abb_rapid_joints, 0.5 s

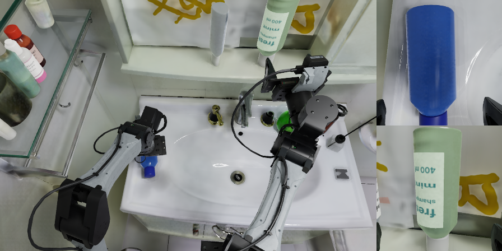R joints -26 74 71 16 -35 8, 375 -375 474, 98 -5 18, -5 -100 0, 97. L joints -15 110 87 -54 -11 -24, 382 34 101, 28 7 -96, -2 -100 -7, 84. Camera -33 -81 940, 50 -5 -86, -15 -99 -4
T_ROB_R: MoveAbsJ [-25.9,74.3,71.0,16.1,-35.1,7.6], vmax, fine, tool0;
T_ROB_R: g_MoveTo 97.4;
T_ROB_L: MoveAbsJ [-14.5,110.4,87.0,-53.7,-10.9,-24.3], vmax, fine, tool0;
T_ROB_L: g_MoveTo 84.0;

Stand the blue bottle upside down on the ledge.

T_ROB_R: g_MoveTo 98.0;
T_ROB_L: MoveAbsJ [-13.0,115.6,83.0,-45.7,-10.3,-23.1], vmax, fine, tool0;
T_ROB_L: g_MoveTo 82.9;
